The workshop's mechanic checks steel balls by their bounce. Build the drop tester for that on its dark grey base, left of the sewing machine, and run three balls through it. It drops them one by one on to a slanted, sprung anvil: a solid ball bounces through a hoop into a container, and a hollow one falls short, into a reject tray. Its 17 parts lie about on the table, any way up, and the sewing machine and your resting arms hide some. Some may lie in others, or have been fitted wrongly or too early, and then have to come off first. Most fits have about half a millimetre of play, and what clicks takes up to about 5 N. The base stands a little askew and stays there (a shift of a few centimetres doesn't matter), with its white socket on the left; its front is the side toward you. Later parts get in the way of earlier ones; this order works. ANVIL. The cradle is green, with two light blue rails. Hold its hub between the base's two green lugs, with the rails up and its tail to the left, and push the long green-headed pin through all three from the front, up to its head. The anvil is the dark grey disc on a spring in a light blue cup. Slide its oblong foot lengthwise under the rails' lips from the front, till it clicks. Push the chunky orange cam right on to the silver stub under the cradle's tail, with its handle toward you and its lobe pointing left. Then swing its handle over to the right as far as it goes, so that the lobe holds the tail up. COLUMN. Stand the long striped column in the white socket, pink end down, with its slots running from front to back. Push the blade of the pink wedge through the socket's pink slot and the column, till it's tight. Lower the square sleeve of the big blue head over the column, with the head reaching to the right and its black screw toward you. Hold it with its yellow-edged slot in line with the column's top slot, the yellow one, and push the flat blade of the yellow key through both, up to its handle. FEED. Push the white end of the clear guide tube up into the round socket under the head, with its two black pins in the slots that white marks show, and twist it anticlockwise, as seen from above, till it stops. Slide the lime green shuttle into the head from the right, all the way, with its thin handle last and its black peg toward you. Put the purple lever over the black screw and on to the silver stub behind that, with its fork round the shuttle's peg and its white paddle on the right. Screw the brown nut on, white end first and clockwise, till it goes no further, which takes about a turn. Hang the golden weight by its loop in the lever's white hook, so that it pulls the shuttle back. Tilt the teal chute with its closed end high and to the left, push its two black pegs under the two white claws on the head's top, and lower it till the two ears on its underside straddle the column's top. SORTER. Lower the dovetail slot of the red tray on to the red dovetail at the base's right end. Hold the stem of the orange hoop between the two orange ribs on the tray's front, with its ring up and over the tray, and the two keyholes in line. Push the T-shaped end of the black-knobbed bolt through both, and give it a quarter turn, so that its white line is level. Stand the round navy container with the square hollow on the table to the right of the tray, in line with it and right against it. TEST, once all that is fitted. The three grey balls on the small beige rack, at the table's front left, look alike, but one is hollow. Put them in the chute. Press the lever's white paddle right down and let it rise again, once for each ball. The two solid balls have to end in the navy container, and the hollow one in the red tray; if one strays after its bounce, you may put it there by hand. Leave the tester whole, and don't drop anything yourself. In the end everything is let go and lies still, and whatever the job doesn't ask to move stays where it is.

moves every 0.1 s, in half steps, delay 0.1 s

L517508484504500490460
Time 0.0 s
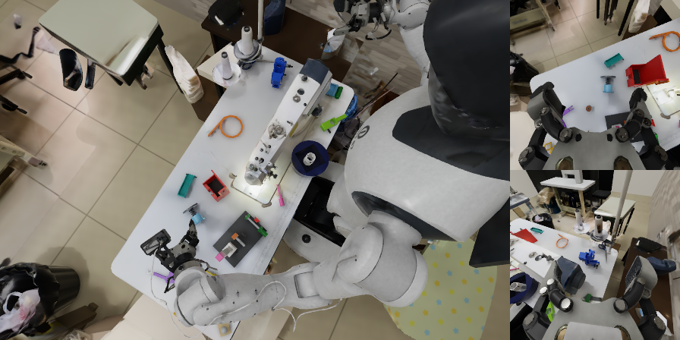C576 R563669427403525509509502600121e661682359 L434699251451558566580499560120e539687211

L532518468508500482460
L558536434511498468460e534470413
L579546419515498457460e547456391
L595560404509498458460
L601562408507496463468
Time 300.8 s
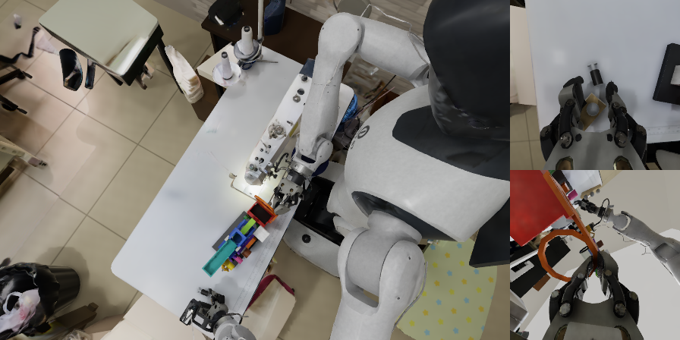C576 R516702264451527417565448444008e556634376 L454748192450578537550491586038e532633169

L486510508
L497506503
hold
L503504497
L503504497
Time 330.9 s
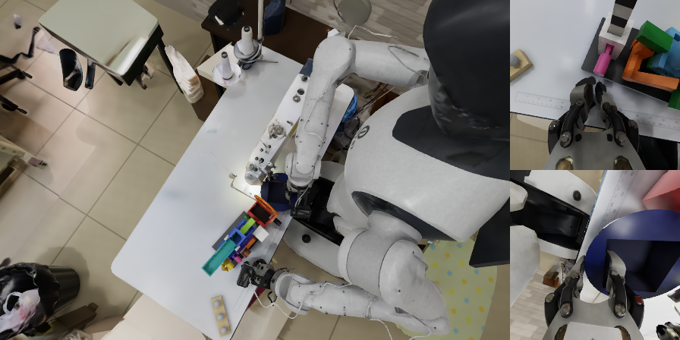C576 R538743285505597475401508512033e556648369 L489748219429565526534499594000e604669204

R499508498
R500508500
R501506502
R500504500
hold
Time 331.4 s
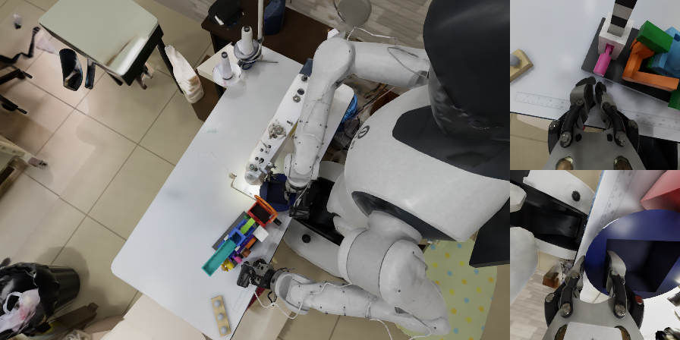C576 R538744285505597475401508512033e556649368 L489748219429565526534499594000e604669204

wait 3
R503504501
R503504501
R503506501
R500500500
hold
R501500502
hold
R501500502500500500514
R501500502500500500514
R501500502500500500512
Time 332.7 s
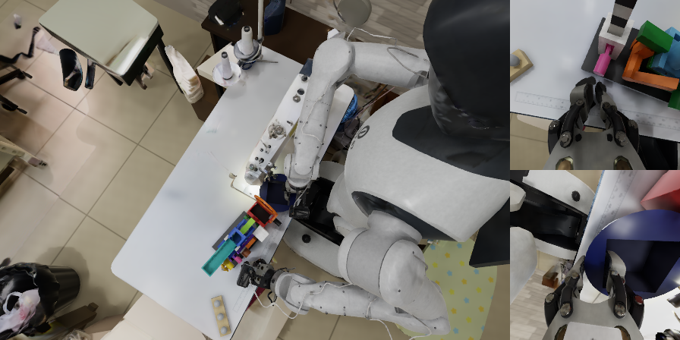C576 R538745285505597475401508512033e556649368 L489748219429565526534499594000e604669204

hold
hold
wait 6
R499476507
R498452512
R507432534
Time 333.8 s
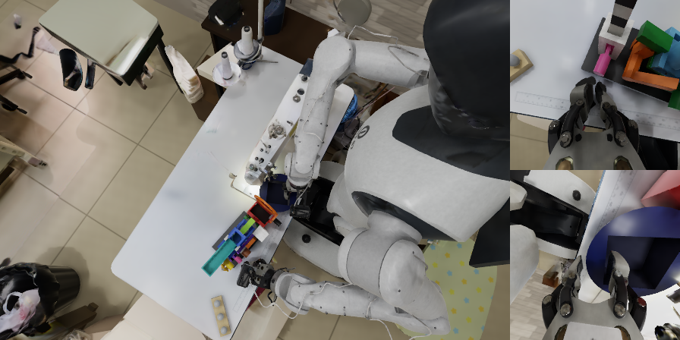C576 R538742286505597475401508511045e557647370 L489748219429565526534499594000e604669204

R522424554
R533428571
R540436572e553472584
R531456556e548486565
R523472536
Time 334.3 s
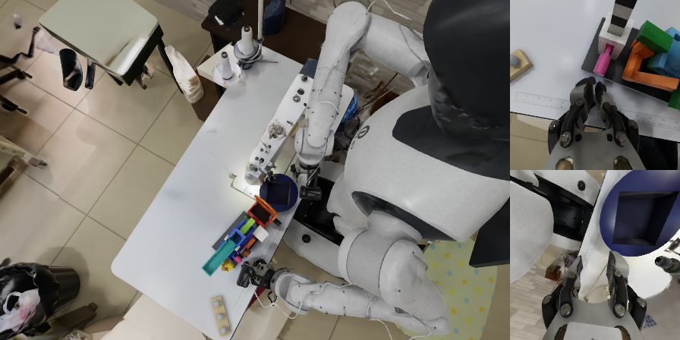C576 R545726300505597475401508512045e563638385 L489748219429565526534499594000e604669204

R510486515
R502494506
hold
hold
L502486484499502498536
L506472467499504496536
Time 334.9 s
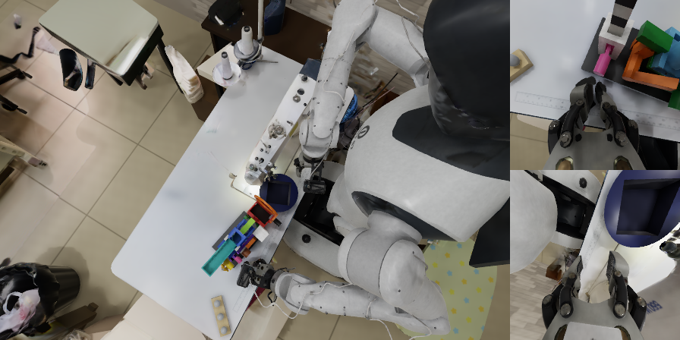C576 R547723303504597475401508512045e567637390 L489748219429565526534499594004e603668203

L488468432492508486528
L467474408488514477509
L439474397480520471500
L431482398473524465500
L420482418470532463500
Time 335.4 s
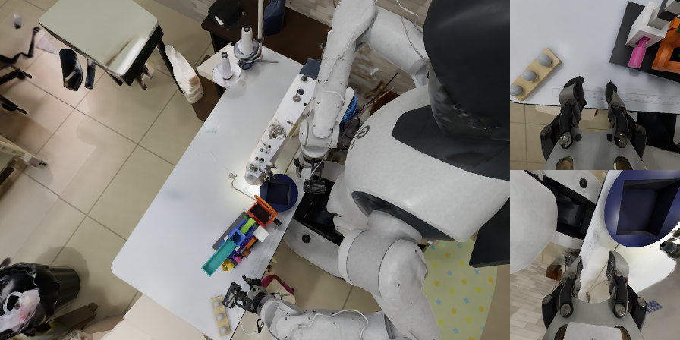C576 R547723303505597475401508512045e567637390 L484743201448581527544499590036e591665189

L417488432466536458500
L420488446472536462500
L429488453477532464500
L451494464483522474500
L462494476488514486500
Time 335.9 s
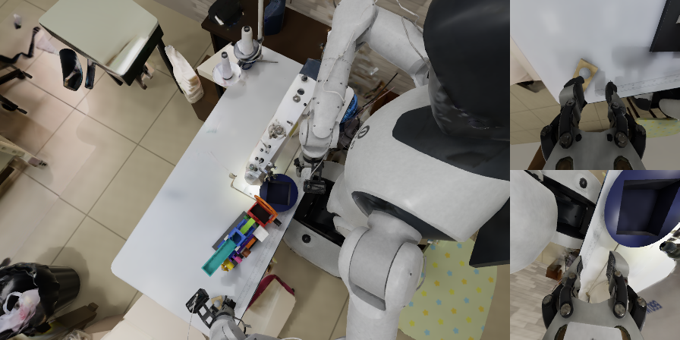C576 R547723303505597475401508512045e567637390 L470741187484597516567499574036e555658173

L485500489494506491500
L490496497
hold
hold
hold
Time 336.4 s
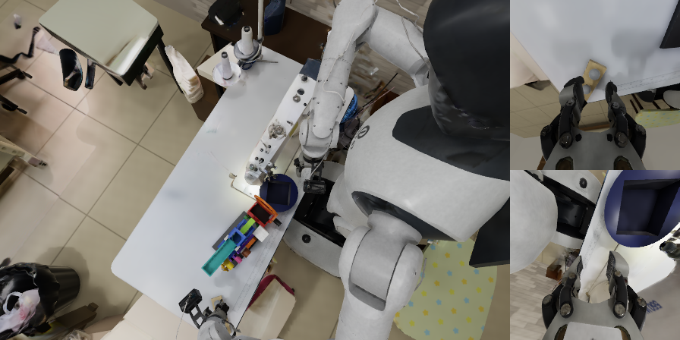C576 R547723303505597475401508512045e567637390 L465740184492599512571498570036e545656173

hold
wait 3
L498524501
L494546502
L498550505
L498540505
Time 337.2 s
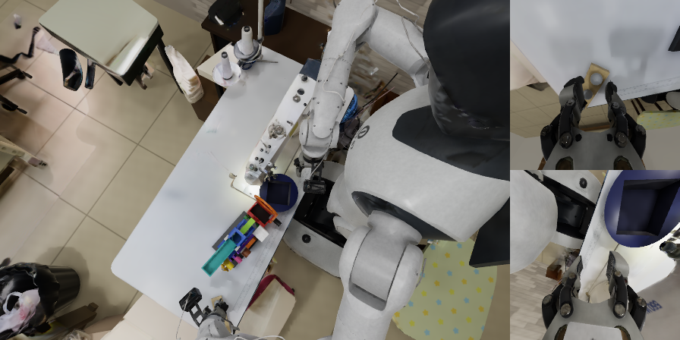C576 R547723303505597475401508512045e567637390 L464745184491599511571498570036e544657174

L500522504
L501508504e499494496
L503504501e500492496
hold
hold
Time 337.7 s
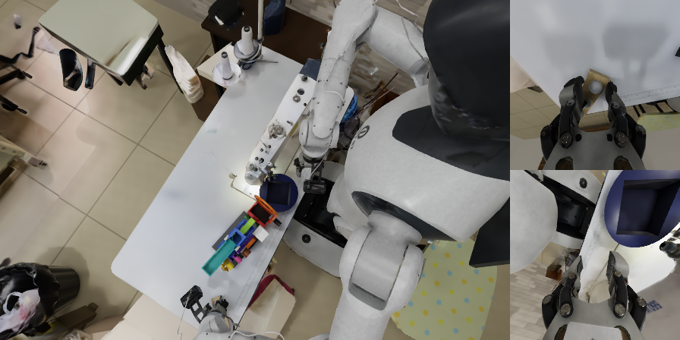C576 R547723303505597475401508512045e567637390 L464749185491599512571498570036e542658175

L502502499498500501464
L501502497499500503464
L500500500500500500477
L501500502500500500479
L501500502500500500479
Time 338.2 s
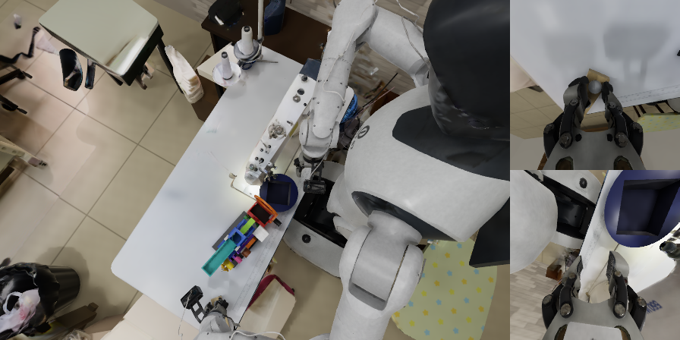C576 R547723303505597475401508512045e567637390 L464749184491599512571498570022e543658175

L500500500500500500479
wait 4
L503476501
L505452502
L520418503503506503490
L538398504508508503490
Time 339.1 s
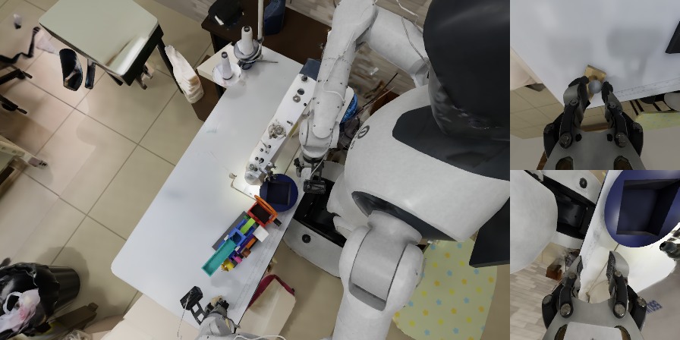C576 R547723303505597475401508512045e567637390 L466743185491599513571497570022e546655173

L555384504508508503490
L564380504510510503490e579438471
L565376506510510504490e576428474
L566378504508510503490
L565378506507506501490
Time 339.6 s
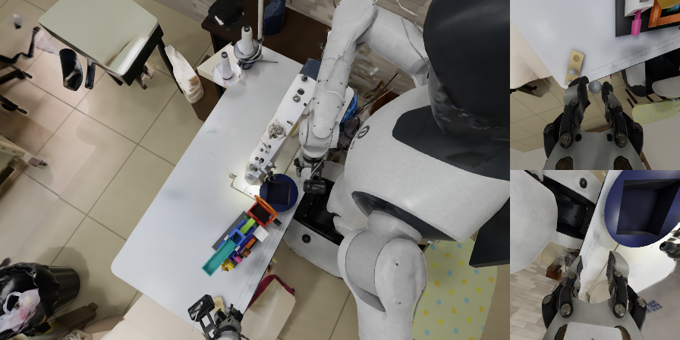C576 R547723303505597475401508512045e567637390 L480714188491597524577491564022e562642167

L558374509509504501490e559418491
L548376513507500497490e542400492
L545382514503496492490
L523392530501484487490
L502400542497472482490e475412497
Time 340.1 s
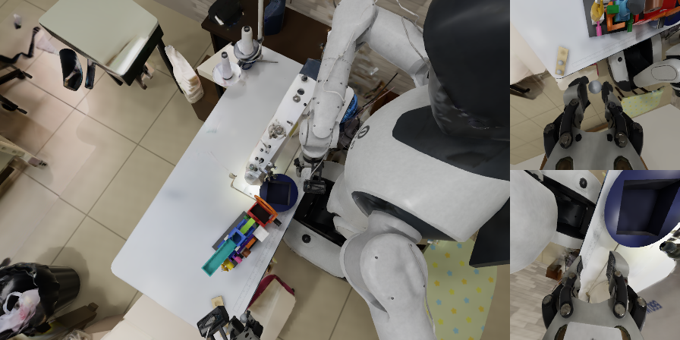C576 R547723303505597475401508512045e567637390 L493683194494594533574482564022e573624165

L478412569491462482490e447410497
L463422586481452484490
L447444605478452494490
L436464614475456503490
L438484604477466507490e374474518
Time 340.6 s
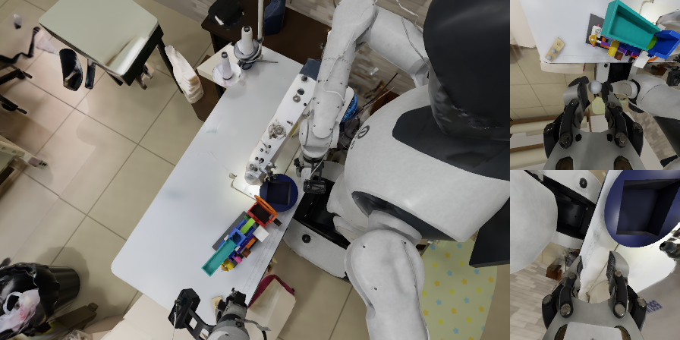C576 R547723303505597475401508512045e567637390 L486664211494597522542482589022e559610165

L445494593481474507490e380474529
L461502563486482503490
L474504543490488502490
L489502520494494502490
L499502507
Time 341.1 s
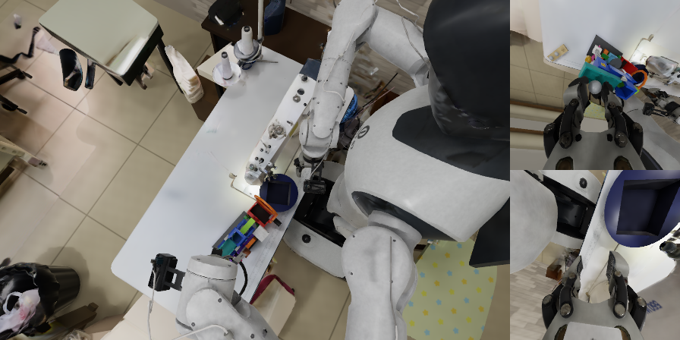C576 R547723303505597475401508512045e567637390 L473662230486599505518498598022e534605170

hold
hold
hold
L497506499
L497512497
L500516496
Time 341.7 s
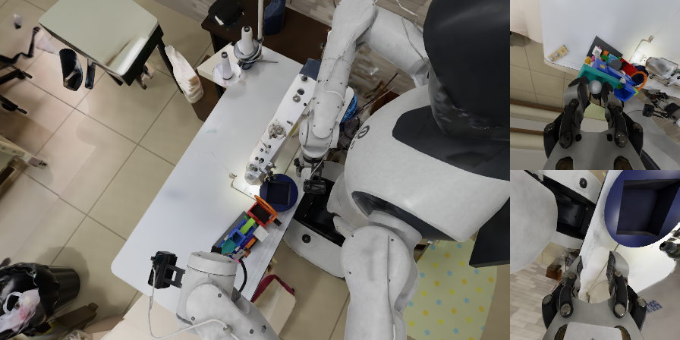C576 R547723303505597475401508512045e567637390 L473663231485599504518499598022e533604170

L501514497e509472505
L499506498e507474506
L500502494
hold
hold
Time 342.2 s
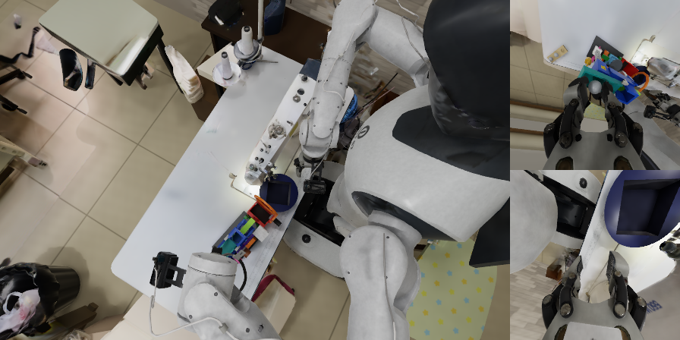C576 R547723303505597475401508512045e567637390 L473665230486599504518498598022e534601171

hold
L500500500500500500514
L500500500500500500512
L500500500500500500510
hold
hold
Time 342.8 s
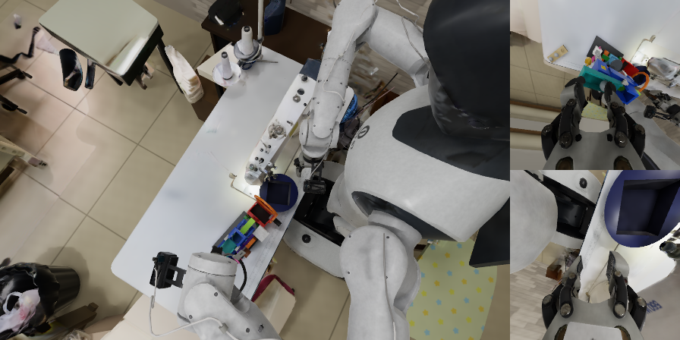C576 R547723303505597475401508512045e567637390 L473665230486599504518499598032e534601171

hold
hold
hold
hold
hold
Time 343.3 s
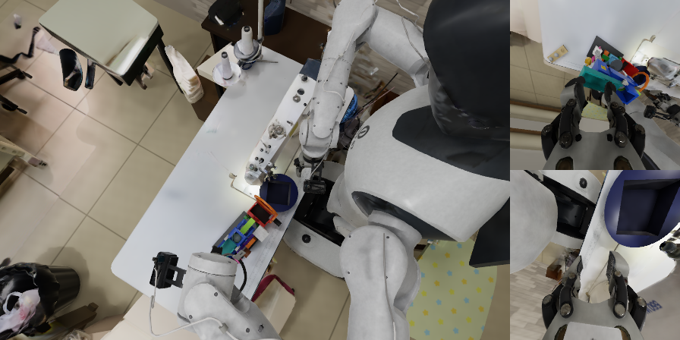C576 R547723303505597475401508512045e567637390 L473665230486599504518499598033e535601171

hold
L504488490
L509474479500504500500
L517482452498510501500
L522500431499516503500e583440503
L520530425499520498500e574446507
L514554423498522494500
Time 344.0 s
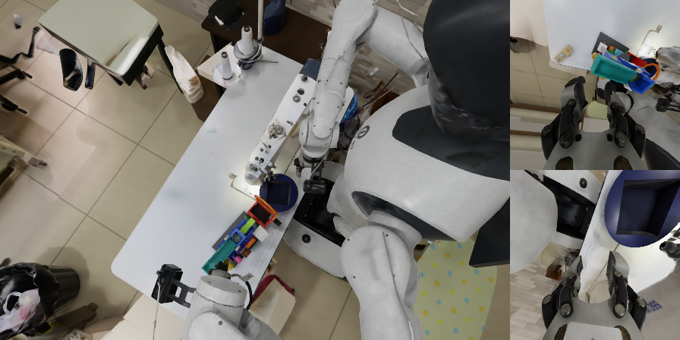C576 R547723303505597475401508512045e567637390 L476663221485599506529499596033e545594170

L505588427499520492500
L496606426502516495500
L497618428502512495500
L497620428501510493500
L495620429502512495500
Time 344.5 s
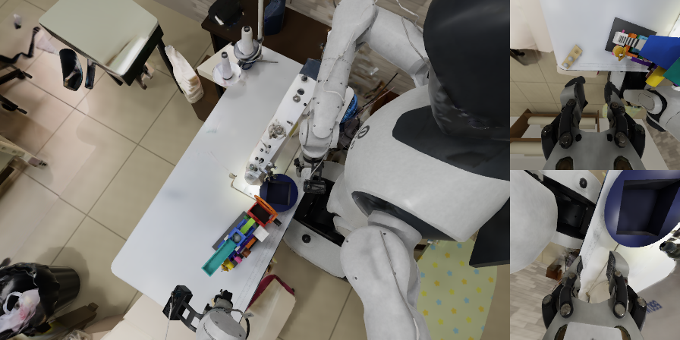C576 R547723303505597475401508512045e567637390 L475686202489599508545498589033e548593171

L493620429500512496500
L493622429500514496500
L492622432501516497500
L492622432500520500500
L491622435498522501500
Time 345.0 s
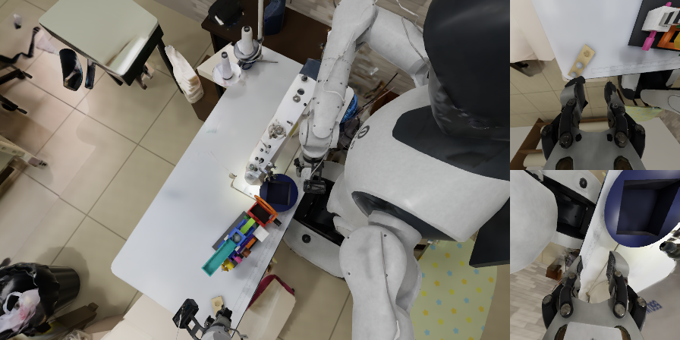C576 R547723303505597475401508512045e567637390 L471716185491599511559497581033e537602170

L492608443498520501500
L493594451500518500500
L497566465500512500500
L498546475497506499500
L499522487
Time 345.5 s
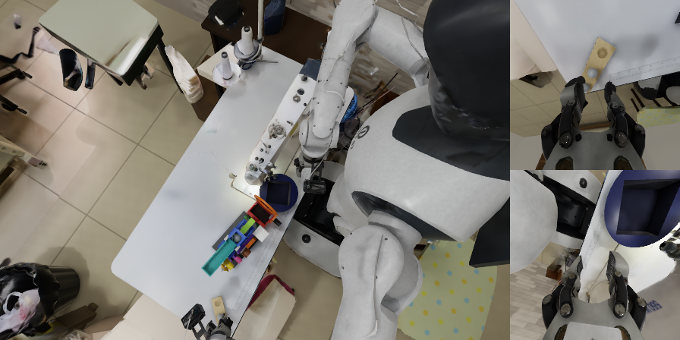C576 R547723303505597475401508512045e567637390 L469738173491599512571498571033e526614172

L501508497
hold
hold
L499518503
L500536504
L500544506
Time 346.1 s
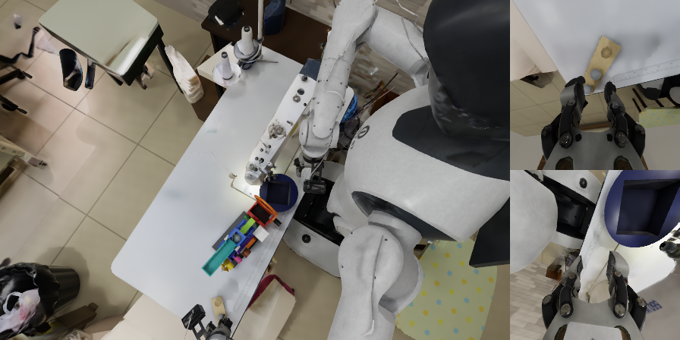C576 R547723303505597475401508512045e567637390 L468741173491599511571498570033e524617172

L499542503
L498534501
L499528503
L500516500
L500506500
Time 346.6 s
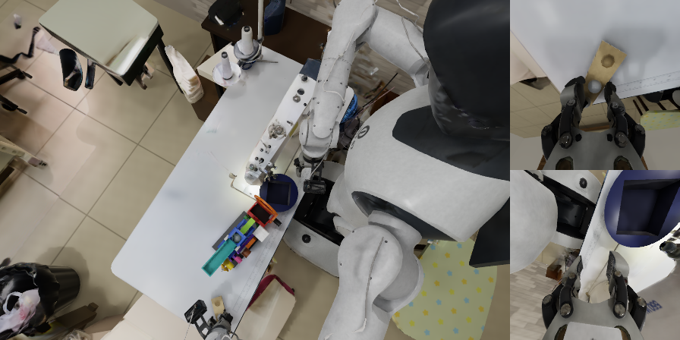C576 R547723303505597475401508512045e567637390 L468749174491599511571498570033e521623174

L502504499
L502504499
L502504499
L503504501
L503504501
L502504499
L502504499500500500467
L503504501500500500467
L504504500500500500478
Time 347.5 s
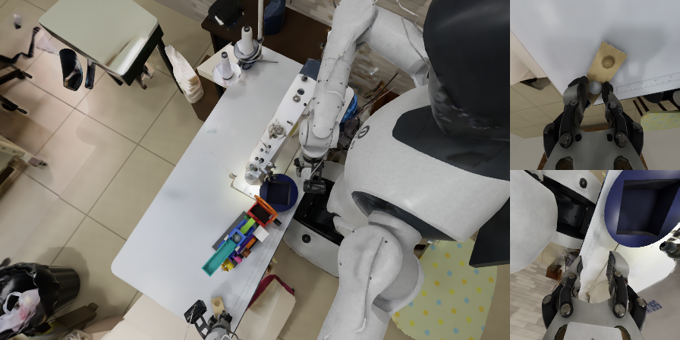C576 R547723303505597475401508512045e567637390 L467749173491599512571498570023e521624174

L503502501500500500478
L503502501500500500478
L503502501
L504504500
L504504500
L503502501
L503502501
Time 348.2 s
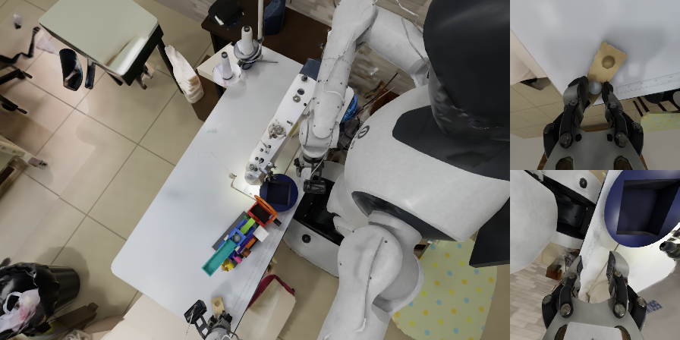C576 R547723303505597475401508512045e567637390 L467749173490599512571499570023e521624174

L503502501
L503502501
L503502501
L503480503
L504456505
L503420523503490501490
L502398542506480504490
L504382559507476506490
L508376564506474504490
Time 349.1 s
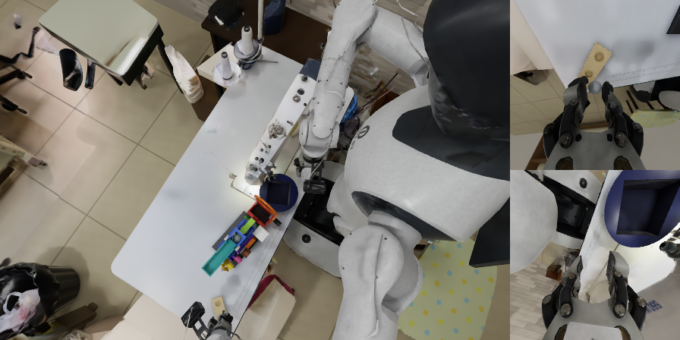C576 R547723303505597475401508512045e567637390 L470736177490599512565498576023e527613172

L510374569506478504490
L509376570504480505490e576452491
L511378571503482503490e574466492
L509376576506486504490
L509376576503490503490
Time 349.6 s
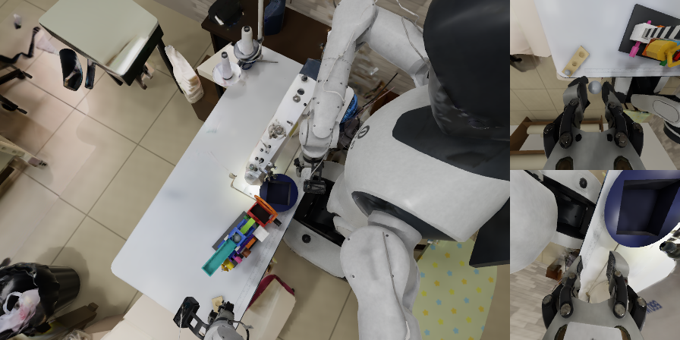C576 R547723303505597475401508512045e567637390 L474704194487598512546496589023e544598169

L511378575502492499490
L512380577502492499490
L511380575501492502490
L509390572501488502490
L506398569499484503490e492502501
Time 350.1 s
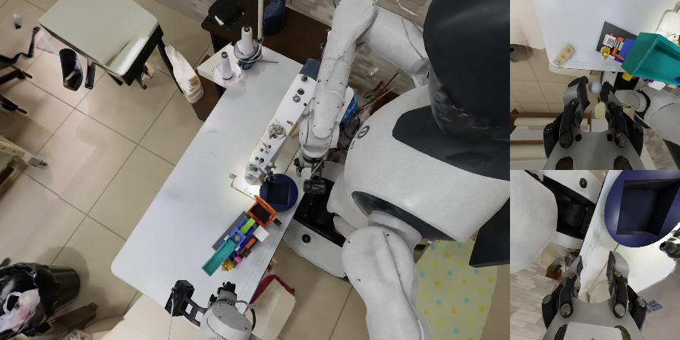C576 R547723303505597475401508512045e567637390 L479675212488599511536494593023e551594170

L491428568496482501490
L477454572496480501490
L471484563496484500490
L467500552496490501490e432492523
L480516530e463476521
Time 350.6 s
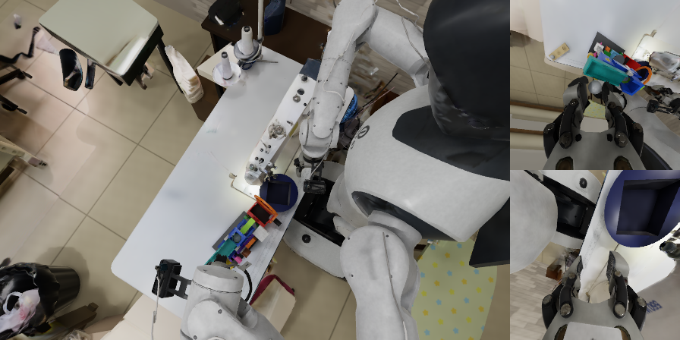C576 R547723303505597475401508512045e567637390 L476662227486599506521497598023e541597171

L489526504
L497516497
L499506498
hold
hold
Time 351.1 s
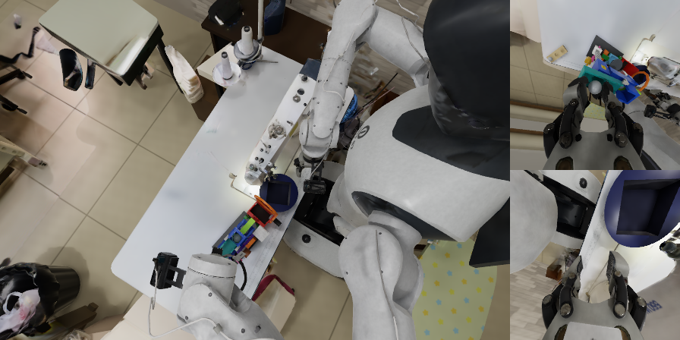C576 R547723303505597475401508512045e567637390 L473665230486599505519498598023e536594173

hold
hold
L498498501500498500514
L500498500500498500511
L500500500500500500509
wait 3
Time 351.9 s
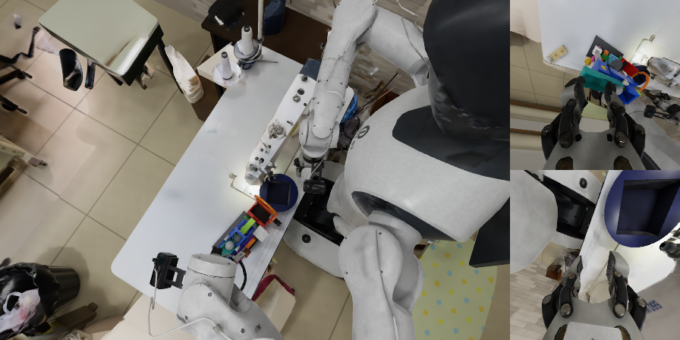C576 R547723303505597475401508512045e567637390 L473665230486599505518498598032e536594173

hold
hold
hold
hold
hold
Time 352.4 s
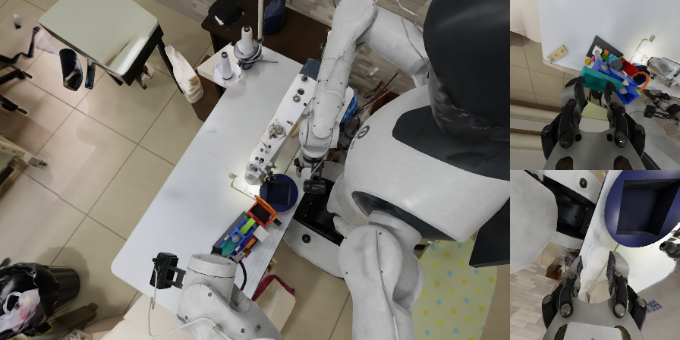C576 R547723303505597475401508512045e567637390 L473665230486599505518498598032e537593173

L504488490500504500500
L511474478497508499500
L516488453497514499500
L516508433498520501500e565458506
L513546415497520499500e561464506
L507572405497520499500
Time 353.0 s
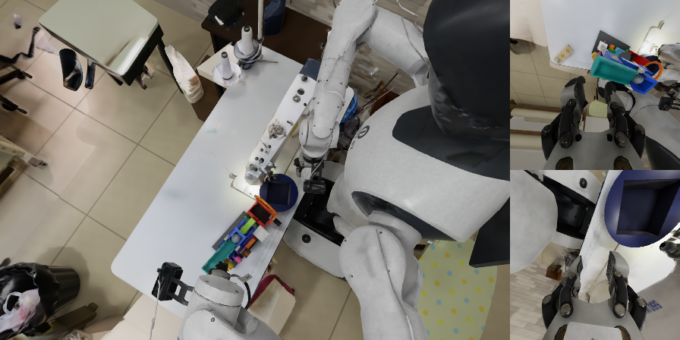C576 R547723303505597475401508512045e567637390 L475665220487599505532499595032e545589173

L503594404500518496500
L497600406500516496500
L498608410499516496500
L500614414501516497500
L501616416501516497500
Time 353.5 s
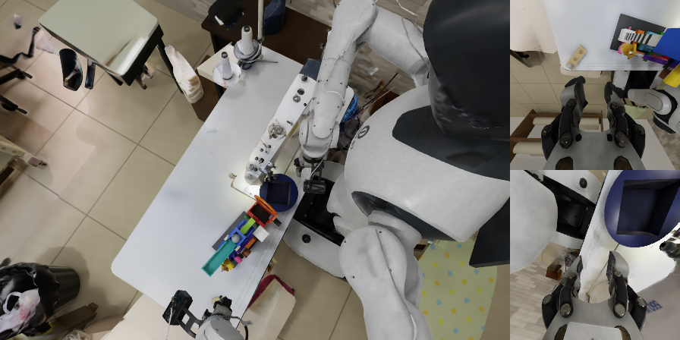C576 R547723303505597475401508512045e567637390 L474688197488599507549500587032e547590172

L503616415499516496500
L504616419500516496500
L501616418501516497500e457560489
L501616416499516498500e456566492
L498614421500514500500
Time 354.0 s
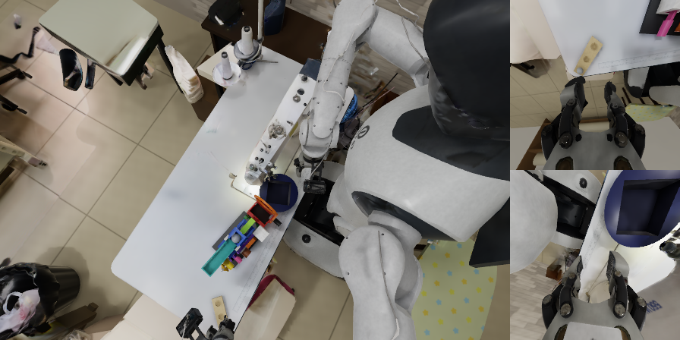C576 R547723303505597475401508512045e567637390 L473714179490599509562499579032e538599171

L500600431500512500500
L504590436499512498500
L503562454499508498500
L504542466499504498500
L501520482
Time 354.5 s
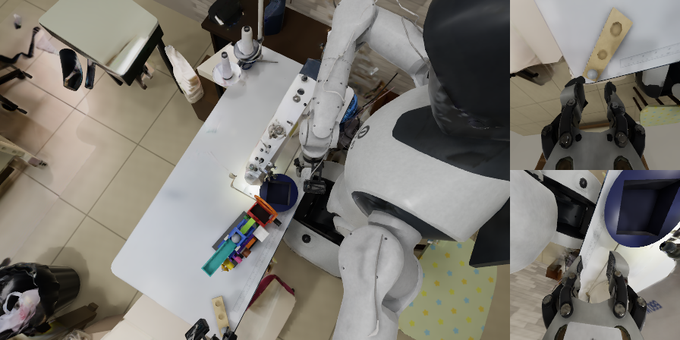C576 R547723303505597475401508512045e567637390 L472738163490599512570499571032e527614171

L503508492
hold
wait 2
L499526503
L498550505
L499552507
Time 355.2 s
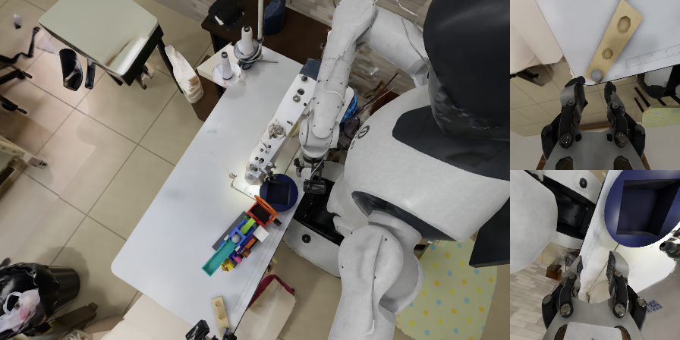C576 R547723303505597475401508512045e567637390 L472741161490599511571499571032e525617172

L498540501
L499520498
L502508499
hold
hold
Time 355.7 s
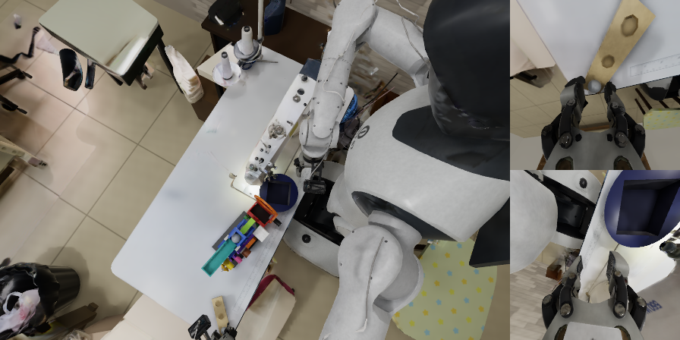C576 R547723303505597475401508512045e567637390 L471749162491599512571499570032e521623174

L499500498499500498468
L499500498499500498468
L500500500500500500479
L498500501500500500479
L498500501500500500479
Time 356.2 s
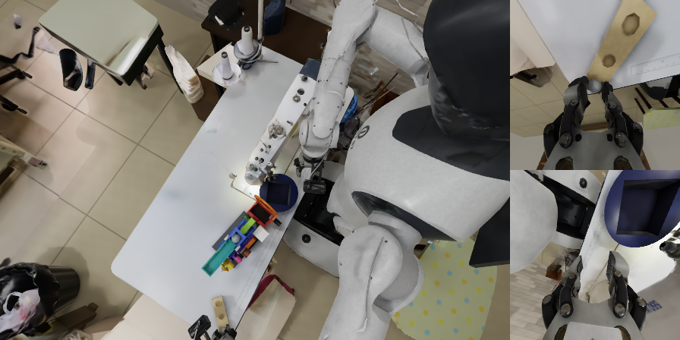C576 R547723303505597475401508512045e567637390 L472749162491599511571498571022e521623174

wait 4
L500476504
L500452506
L502418527501492502490
L509400550501486502490
L509388572501482502490
L512384579501480502490
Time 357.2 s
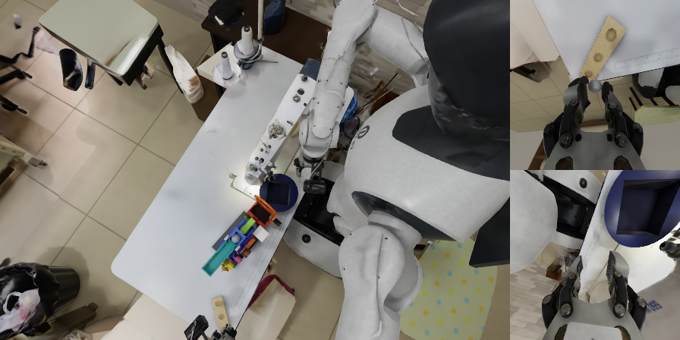C576 R547723303505597475401508512045e567637390 L473733168491599509565499576022e530610171

L510380584501482504490
L511380582501482502490
L509380582501482502490e571466495
L509382581500484504490e567478495
L502382585502486506490
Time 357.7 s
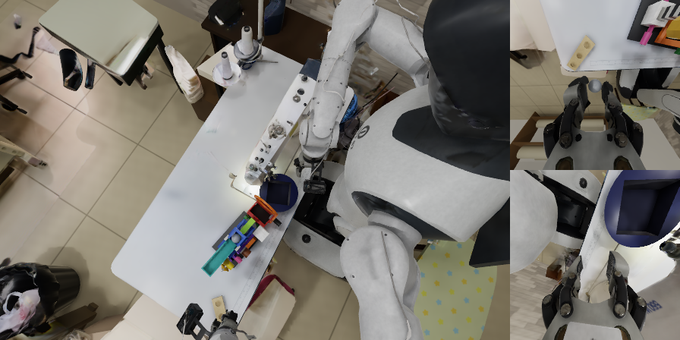C576 R547723303505597475401508512045e567637390 L477704188489599507550499587022e545596170

L502382585501488504490
L500384586500488504490
L500384586500488504490
L498390587502486506490
L496396586504484505490
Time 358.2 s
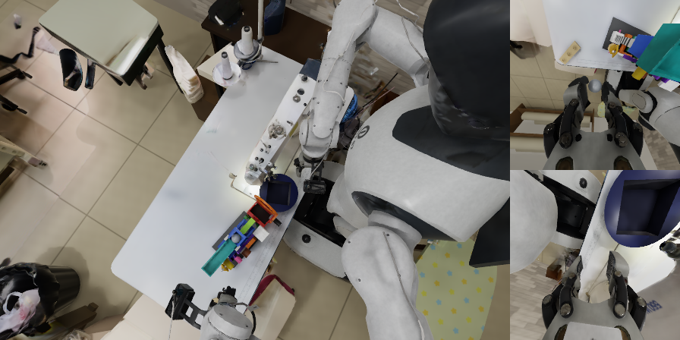C576 R547723303505597475401508512045e567637390 L478678207488599505538500593022e553594170

L490424584503484501490
L481448581501482502490
L478484569500484500490e432494519
L475504555499486498490e436488523
L484522526497492497490
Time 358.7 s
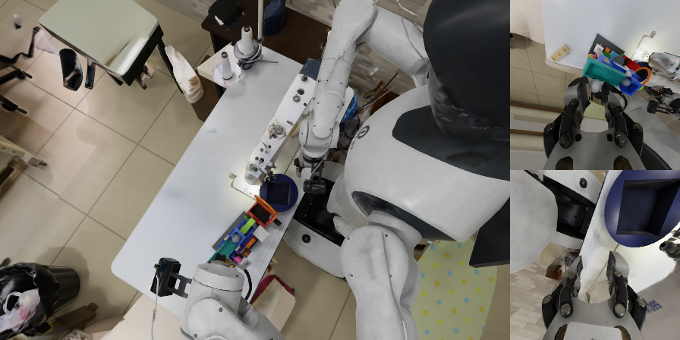C576 R547723303505597475401508512045e567637390 L474661228485599505520498598022e540596171

L490528508
L497518499
L501508497e502486506
Le504484505
L500502496
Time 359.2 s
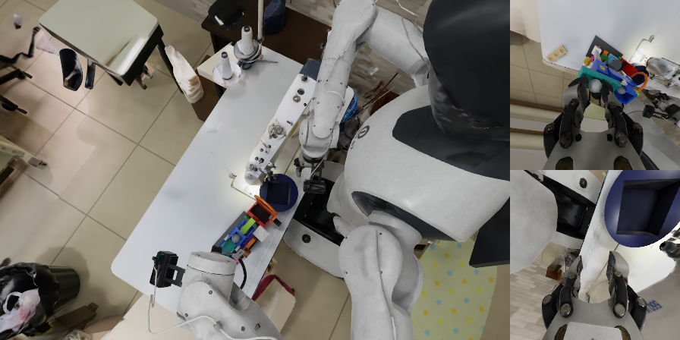C576 R547723303505597475401508512045e567637390 L473665231486599504518498598022e535595173

hold
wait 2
L499500498500500500514
L500500500500500500512
L500500500500500500510
hold
